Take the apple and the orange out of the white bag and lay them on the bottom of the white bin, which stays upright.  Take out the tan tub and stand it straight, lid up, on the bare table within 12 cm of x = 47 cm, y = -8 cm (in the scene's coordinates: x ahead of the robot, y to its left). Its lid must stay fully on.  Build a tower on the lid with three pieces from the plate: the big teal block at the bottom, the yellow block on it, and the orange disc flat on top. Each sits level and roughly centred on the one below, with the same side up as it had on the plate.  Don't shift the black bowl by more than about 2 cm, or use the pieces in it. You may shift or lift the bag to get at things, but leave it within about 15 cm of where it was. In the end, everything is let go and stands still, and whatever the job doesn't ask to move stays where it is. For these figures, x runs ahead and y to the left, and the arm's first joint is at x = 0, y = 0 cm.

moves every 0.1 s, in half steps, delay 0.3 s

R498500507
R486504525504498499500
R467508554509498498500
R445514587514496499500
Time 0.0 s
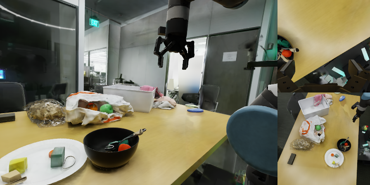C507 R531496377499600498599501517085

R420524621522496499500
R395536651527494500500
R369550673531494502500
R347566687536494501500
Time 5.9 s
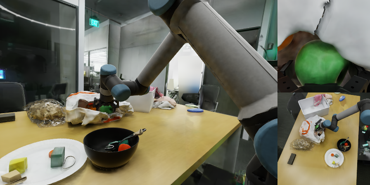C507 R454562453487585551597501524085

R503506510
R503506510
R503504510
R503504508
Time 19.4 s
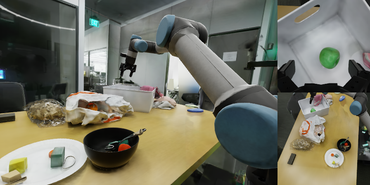C507 R476508519478595521570500571085

R495492496
R495494496
R496496498
hold
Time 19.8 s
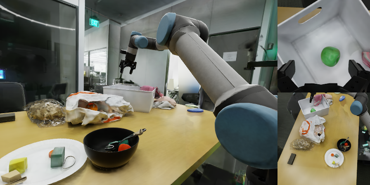C507 R476503518478595521570500571085

hold
hold
hold
hold
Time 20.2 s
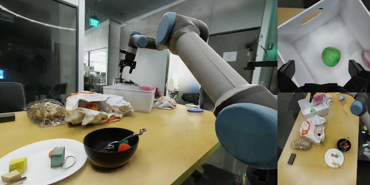C507 R475502517478595522570500571085

R500504500
R493510498
R482518493503500500500
R469528485506500501500
R457538475510502503500
R446548463512502503500
R436556450516502505500
R428564436518504507500
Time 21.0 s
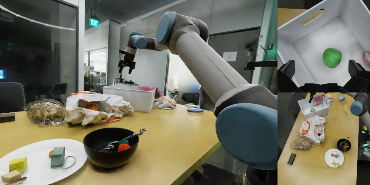C507 R473504517477595523570500571085

R424572420519504509500
R422576404520504510500
R424580387521504512500
R430582368522504513500
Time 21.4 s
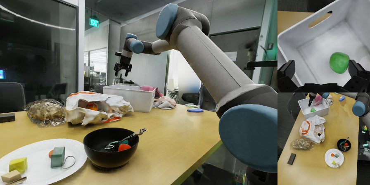C507 R466510512476593529571497571085

R438582352522504516500
R448580335523504518500
R460576321521504519500
R472572310520504520500
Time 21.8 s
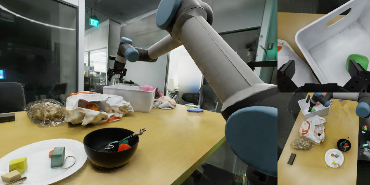C507 R457519499472588537572494569085

R486564302521504522500
R500558297519504523500
R514550296519504523500
R525542298517504523500
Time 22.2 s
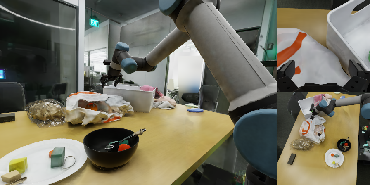C507 R451528479466582546574493567085

R536534305515504521500
R541526316513502521500
R547520331511502519500
R548514348510502517500
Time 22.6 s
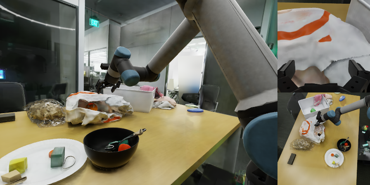C507 R451534455459574553576495565085

R545510372508502514500
R539506397507502512500
R530506426504500509500
R520504450502500506500
